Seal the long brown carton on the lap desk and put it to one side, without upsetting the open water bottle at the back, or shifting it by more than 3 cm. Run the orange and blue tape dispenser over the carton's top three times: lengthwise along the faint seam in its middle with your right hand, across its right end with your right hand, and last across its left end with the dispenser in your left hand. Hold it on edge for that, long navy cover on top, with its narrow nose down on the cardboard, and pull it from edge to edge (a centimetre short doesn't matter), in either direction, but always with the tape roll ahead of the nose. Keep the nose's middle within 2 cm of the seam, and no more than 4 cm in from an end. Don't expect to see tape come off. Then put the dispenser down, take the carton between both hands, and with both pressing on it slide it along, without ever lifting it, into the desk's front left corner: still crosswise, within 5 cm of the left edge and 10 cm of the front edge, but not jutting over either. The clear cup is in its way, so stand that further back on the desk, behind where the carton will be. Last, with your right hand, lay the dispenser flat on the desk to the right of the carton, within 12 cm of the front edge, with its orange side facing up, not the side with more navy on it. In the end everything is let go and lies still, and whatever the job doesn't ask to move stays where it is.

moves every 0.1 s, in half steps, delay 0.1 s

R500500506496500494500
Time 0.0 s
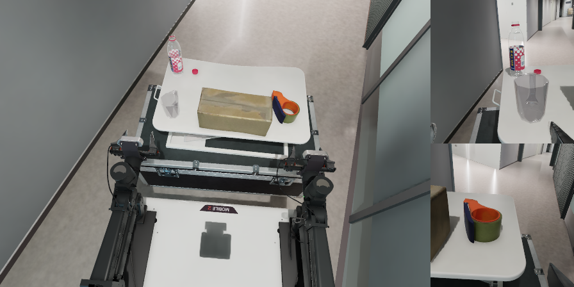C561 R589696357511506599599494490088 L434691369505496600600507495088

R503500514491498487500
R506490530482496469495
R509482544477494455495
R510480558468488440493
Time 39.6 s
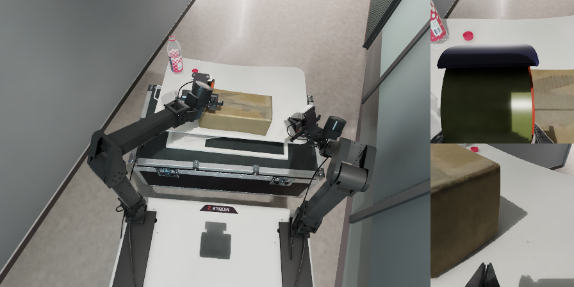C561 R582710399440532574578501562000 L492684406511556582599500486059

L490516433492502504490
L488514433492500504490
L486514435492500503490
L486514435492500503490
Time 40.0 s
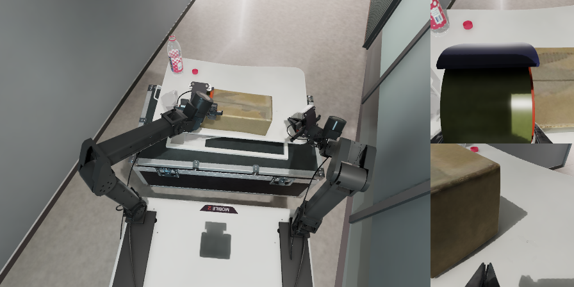C561 R582710399440532574578501562000 L491684393512557581599500485059

L486514435494500504490
L486514435494500504490
L484514437494498504490
L482512437494498504490
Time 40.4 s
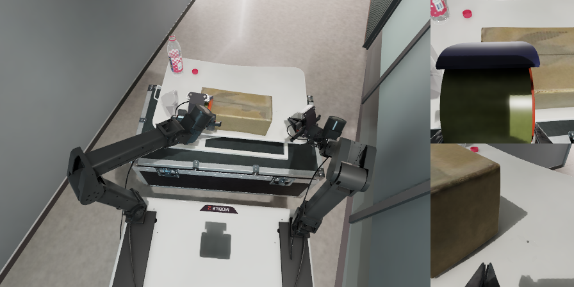C561 R582710399440532574578501562000 L490684383513558580599499485059

L482512437494498504490
L482512437494498504490
L480508439494498506490
L480504441494498506490
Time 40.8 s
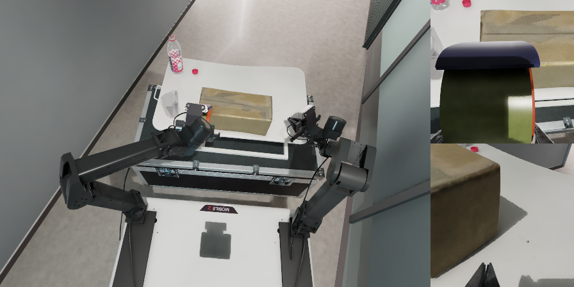C561 R582710399440532574578501562000 L489684371513560579599499484059

L486474471496502506490
L494442500500508504490
L519458539506532500490
L540498560508554499490
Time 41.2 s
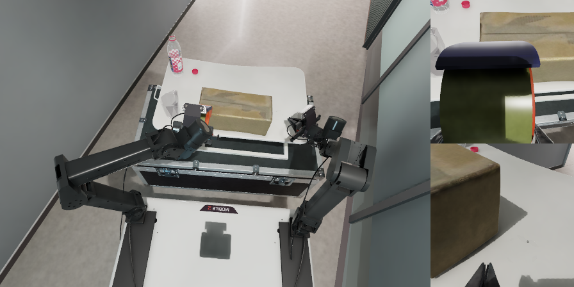C561 R582710399440532574578501562000 L488676368517560579598497481059

L559518570510568499490
L569514570514574495490
L571512570516576493490
L572510568515578491490
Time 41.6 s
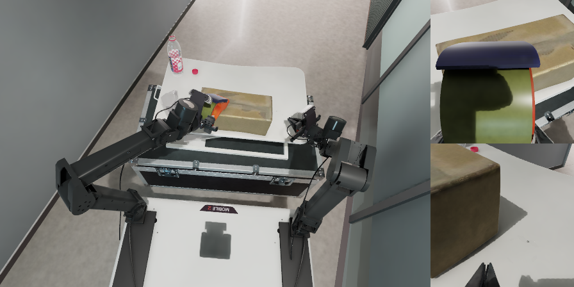C561 R582710399440532574578501562000 L497679383546555569585496447059

L572508564515576491490
L570500562517576489490
L566500556517574489490
L559502550515570489490
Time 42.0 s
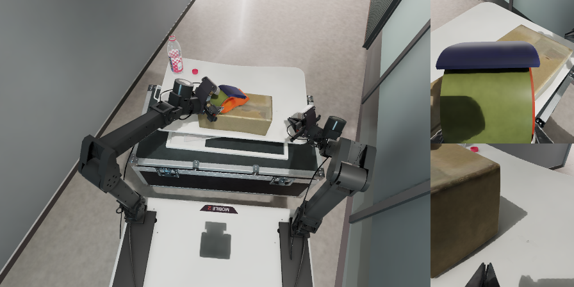C561 R582710399440532574578501562000 L509683400577547544551497414059

L541514521509548491490
L522528497504530494490
L511522485502516496490
L509516485500512496490
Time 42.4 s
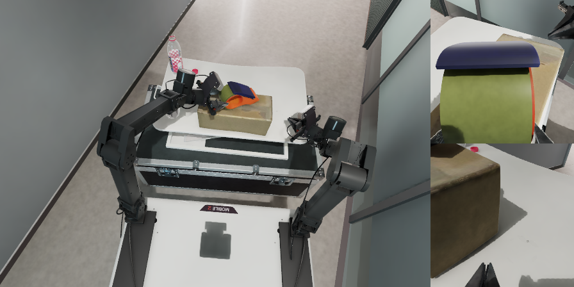C561 R582710399440532574578501562000 L514687405584544531535500406059

L507514488500510496490
L505514488500508496490
L505510486498508496530
L503506486496508496530
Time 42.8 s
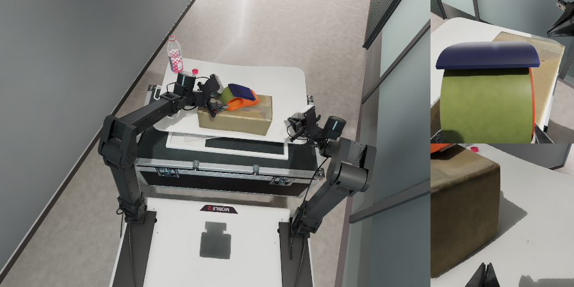C561 R582710399440532574578501562000 L515689405585542531534501406063

L503506484496508498524
L503510486494506500506
L501510486494506500500
L501510486494506500500
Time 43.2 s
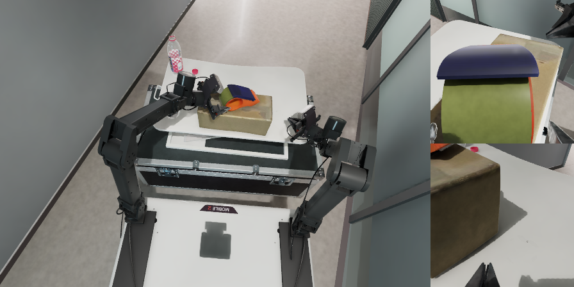C561 R582710399440532574578501562000 L515688405586541530533501406087

L501510488496506500500
L499508492
L500506496
hold
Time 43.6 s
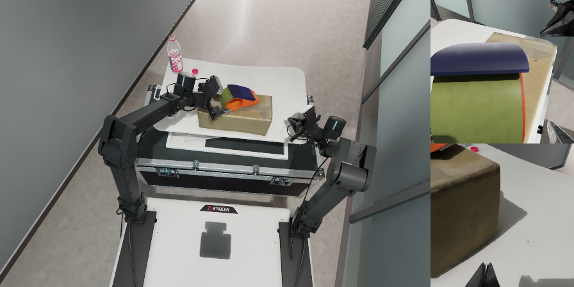C561 R582710399440532574578501562000 L515689404587542528531500405087

hold
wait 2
L488500497
L474498496
L445498493500494500500
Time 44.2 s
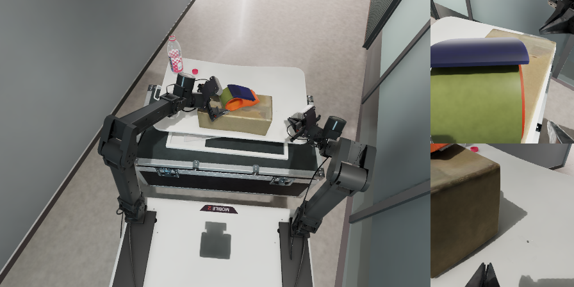C561 R582710399440532574578501562000 L513691403586543527531498405087

L425494491502490498500
L421508489506470496500
L427520487510452495500
L431522492510440493500
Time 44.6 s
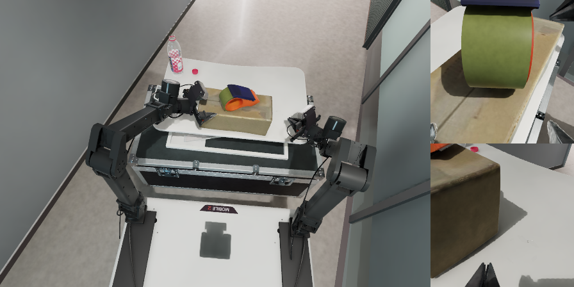C561 R582710399440532574578501562000 L499694400582543537542498409087

L430518498512434493500
L428520501512432493500
L424522503511432491500
L418526507511432491500
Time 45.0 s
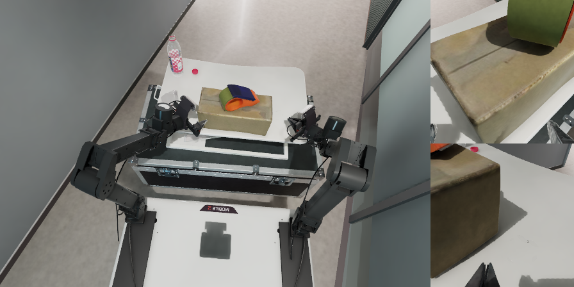C561 R582710399440532574578501562000 L484703396559540571576502436087

L414530507511432491500
L411536512511432491500
L407540516513434491500
L409544518513436491500
